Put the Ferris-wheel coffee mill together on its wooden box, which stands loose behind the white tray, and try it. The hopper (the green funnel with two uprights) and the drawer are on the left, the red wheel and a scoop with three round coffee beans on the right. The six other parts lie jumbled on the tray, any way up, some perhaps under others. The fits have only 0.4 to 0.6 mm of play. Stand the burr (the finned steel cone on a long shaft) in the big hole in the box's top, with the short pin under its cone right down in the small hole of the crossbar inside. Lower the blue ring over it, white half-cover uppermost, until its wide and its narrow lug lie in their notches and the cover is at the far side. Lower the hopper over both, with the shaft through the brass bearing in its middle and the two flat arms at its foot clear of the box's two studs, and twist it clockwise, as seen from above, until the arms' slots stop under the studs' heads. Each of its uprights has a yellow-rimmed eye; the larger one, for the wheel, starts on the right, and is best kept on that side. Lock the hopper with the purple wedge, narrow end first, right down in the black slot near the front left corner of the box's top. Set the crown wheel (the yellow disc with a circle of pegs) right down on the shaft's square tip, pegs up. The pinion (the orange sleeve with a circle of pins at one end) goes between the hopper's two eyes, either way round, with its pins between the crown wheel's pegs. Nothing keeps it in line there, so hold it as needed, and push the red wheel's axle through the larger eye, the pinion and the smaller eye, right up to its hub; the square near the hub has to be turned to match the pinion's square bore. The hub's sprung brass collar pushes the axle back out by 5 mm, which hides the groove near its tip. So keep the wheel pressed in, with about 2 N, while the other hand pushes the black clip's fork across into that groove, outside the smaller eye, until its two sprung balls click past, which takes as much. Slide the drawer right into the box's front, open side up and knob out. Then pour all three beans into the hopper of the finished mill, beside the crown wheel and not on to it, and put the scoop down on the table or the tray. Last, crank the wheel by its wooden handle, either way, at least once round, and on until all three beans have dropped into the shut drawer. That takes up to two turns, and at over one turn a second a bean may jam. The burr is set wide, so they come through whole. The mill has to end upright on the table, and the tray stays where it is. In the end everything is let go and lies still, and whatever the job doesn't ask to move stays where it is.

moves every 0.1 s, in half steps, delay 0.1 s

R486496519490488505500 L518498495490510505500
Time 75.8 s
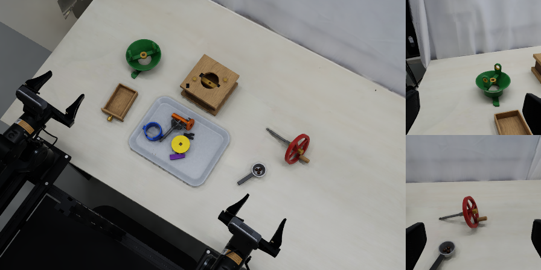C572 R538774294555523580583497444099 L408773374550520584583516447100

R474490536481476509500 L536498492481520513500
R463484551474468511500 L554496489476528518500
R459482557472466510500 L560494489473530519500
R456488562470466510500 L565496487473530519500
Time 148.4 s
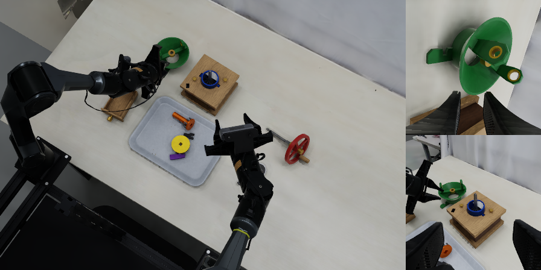C572 R516759347478541588597500524065 L469805405541571557525431568022

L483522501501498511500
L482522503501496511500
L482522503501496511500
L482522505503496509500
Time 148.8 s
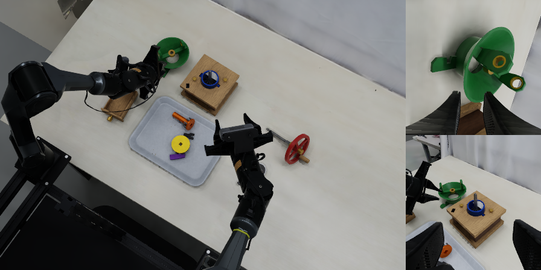C572 R516759347478541588597500524065 L467807406538572558525431568022

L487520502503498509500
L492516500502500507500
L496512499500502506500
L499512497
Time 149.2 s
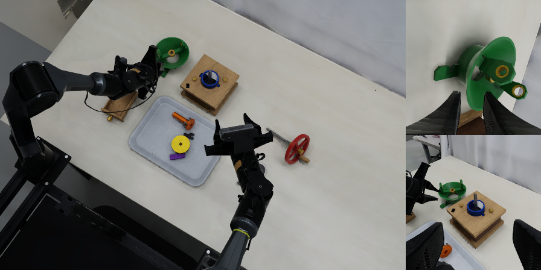C572 R516759347478541588597500524065 L465808406535572560525431568022

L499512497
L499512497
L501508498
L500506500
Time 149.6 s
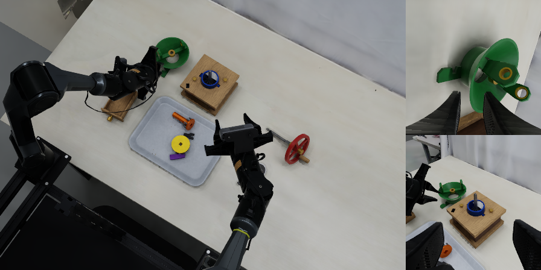C572 R516759347478541588597500524065 L465809406534573559526432568022

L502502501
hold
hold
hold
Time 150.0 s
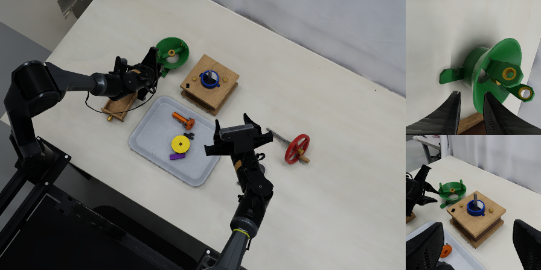C572 R516759347478541588597500524065 L465809406534573559528432568022

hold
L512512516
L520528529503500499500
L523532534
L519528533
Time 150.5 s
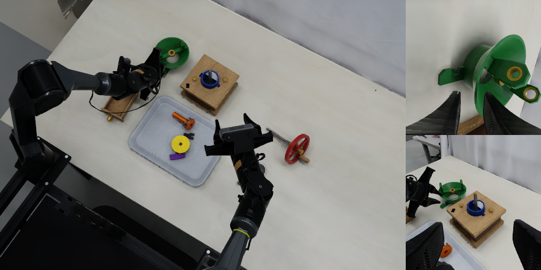C572 R516759347478541588597500524065 L467813408534573559529432568022

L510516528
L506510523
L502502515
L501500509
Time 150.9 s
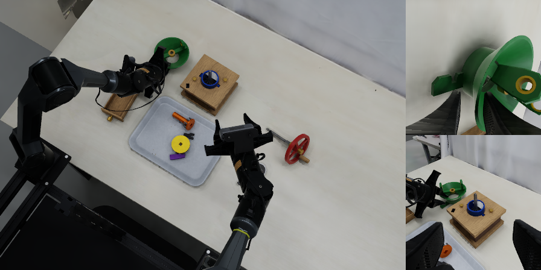C572 R516759347478541588597500524065 L469816411534573559529432567022

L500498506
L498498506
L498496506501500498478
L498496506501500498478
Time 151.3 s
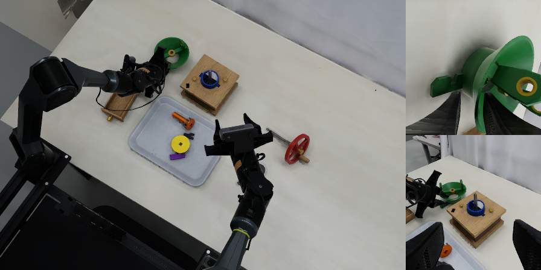C572 R516759347478541588597500524065 L470816411535573559529432567015

L498498506501500498492
hold
hold
hold
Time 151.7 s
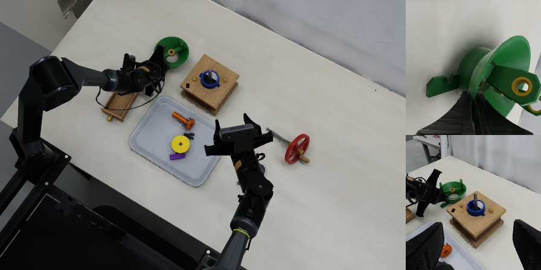C572 R516759347478541588597500524065 L470816412535572560528431567004

L497500497
L499500497
L499500496
L499500496
L499498496
L499498496
L499492496
L499486496
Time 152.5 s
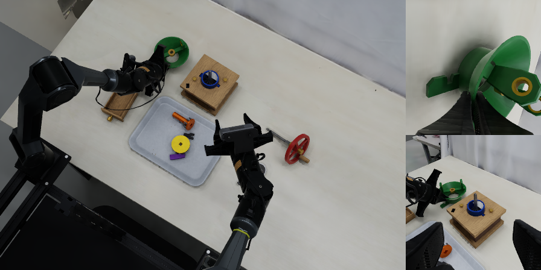C572 R516759347478541588597500524065 L470816412535572560528431567004

L499466496
L501446496
L504438499
L508438502
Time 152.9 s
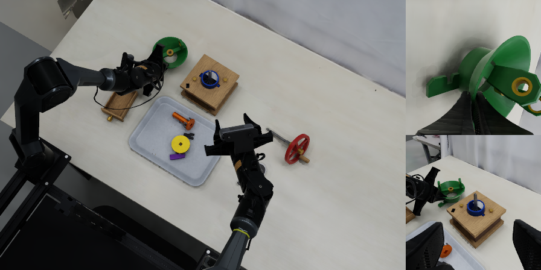C572 R516759347478541588597500524065 L468813411534574558529433568004

L509452505
L511466505
L513474506504500495496
L513476506504500495496
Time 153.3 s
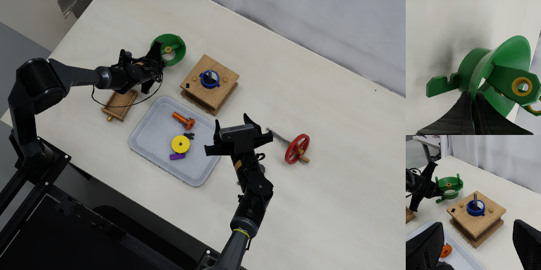C572 R516759347478541588597500524065 L468809411533574558529433568004

L513476506504500495496
L513476506504500495496
L511480505
L508488502
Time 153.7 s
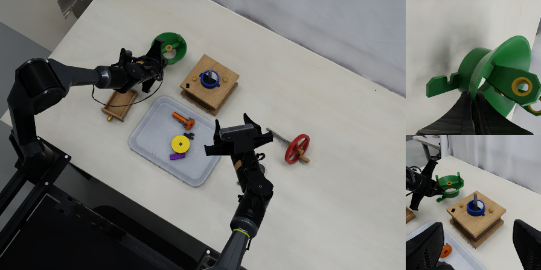C572 R516759347478541588597500524065 L469807412534573559528432568004

L504494501
hold
hold
hold
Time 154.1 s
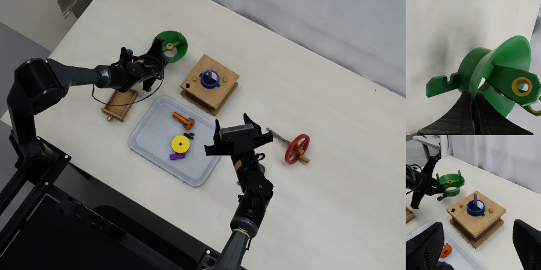C572 R516759347478541588597500524065 L469806412535573559528432568004

L530470492502514492496
L557442486503528482496
L574418477503540478496
L578410470501544475496
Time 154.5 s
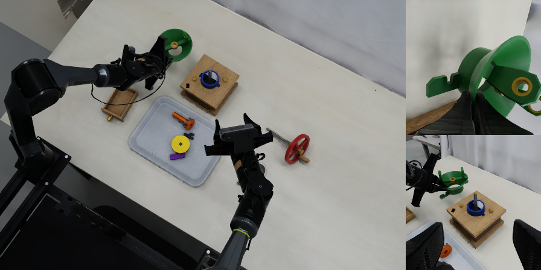C572 R516759347478541588597500524065 L474801411543570557529429564004

L566410462501546482496
L555410458503546484496
L540410452503548490496
L529410448503548497496
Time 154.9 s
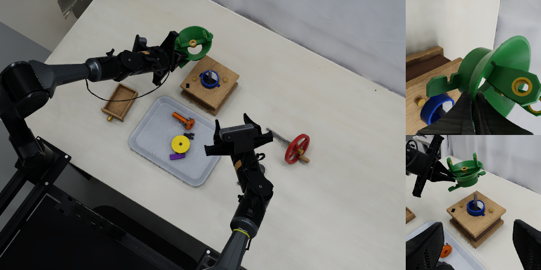C572 R516759347478541588597500524065 L486785404565562544536424555004

L508414446503546505496
L490420445505546512496
L479444454507542519496
L476464461507540523496
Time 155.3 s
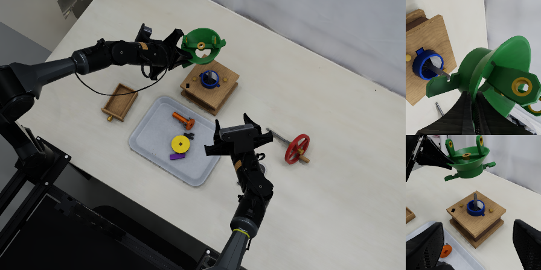C572 R516759347478541588597500524065 L489770395574562526550423541004

L496512480507536523496
L516550495506534521496
L526562504505526516496
L526576504502514513496
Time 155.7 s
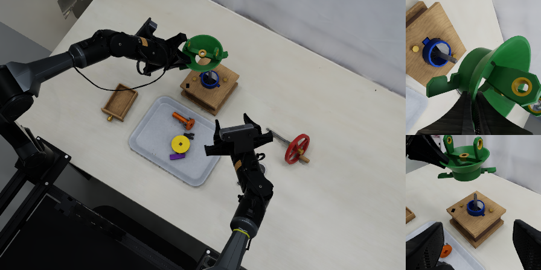C572 R516759347478541588597500524065 L490769391571569514565428524004

L523572499500504508496
L521566500
L517554499
L511550499497490503496
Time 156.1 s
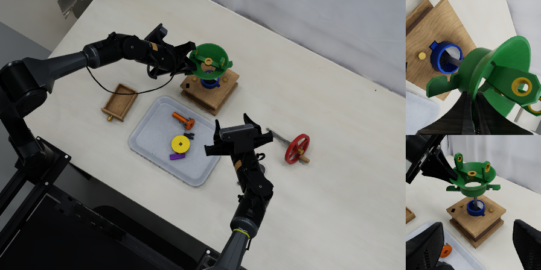C572 R516759347478541588597500524065 L493779391569571511569430520004

L505546497497486503496
L503544497497484503496
L500542500497484501496
L499538502499486502496
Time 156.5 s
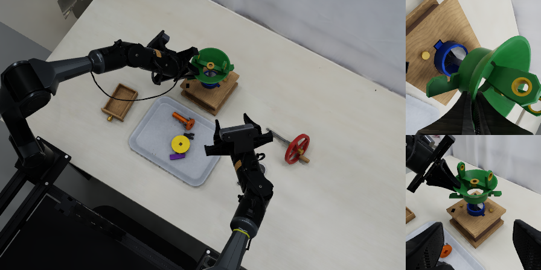C572 R516759347478541588597500524065 L494783390568572515568431524004

L497532501499488502496
L499532502497488503496
L497534501497488503496
L497534501497488503496
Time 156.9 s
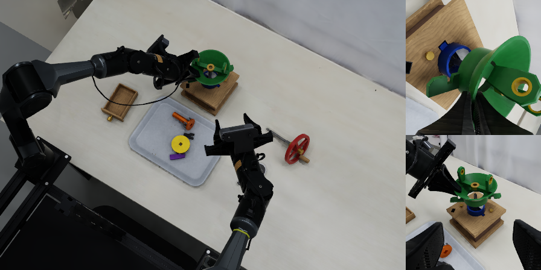C572 R516759347478541588597500524065 L495786390567572518566430527004

L497530501499492504496
L497524503
L497520503
L497518503
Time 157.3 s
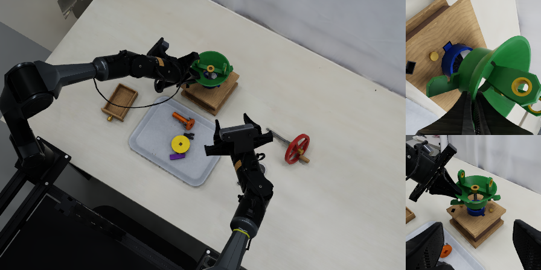C572 R516759347478541588597500524065 L495788389567572520566431529004

L497518503
L497520503
L495516503
L497510501
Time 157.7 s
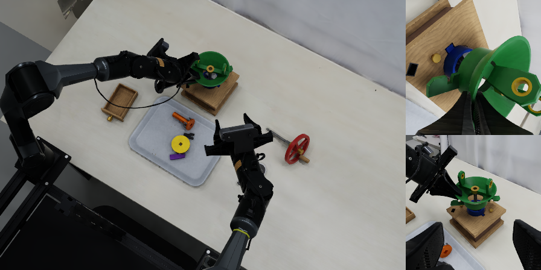C572 R516759347478541588597500524065 L495789390566572520566431530004

hold
hold
hold
hold
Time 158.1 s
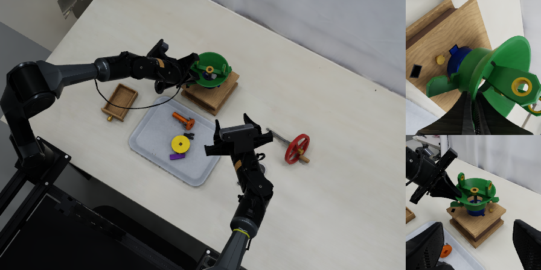C572 R516759347478541588597500524065 L494790390565573521566432531004

L500506500
L500510500
L500516500
L500518500
L502518501
L502518501
